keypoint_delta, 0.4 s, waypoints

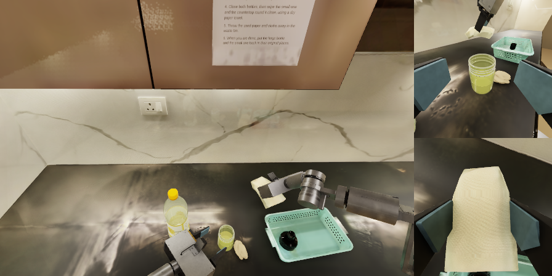R 254 665 521, -19 84 51, 92 -3 39, 62. L 23 686 319, 75 25 60, 62 1 -78, 81. Base. Camera 794, 0 61 79, 100 0 0

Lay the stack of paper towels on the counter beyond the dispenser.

R396487519498498494470500499 L500500500498500504503500497 B500500500
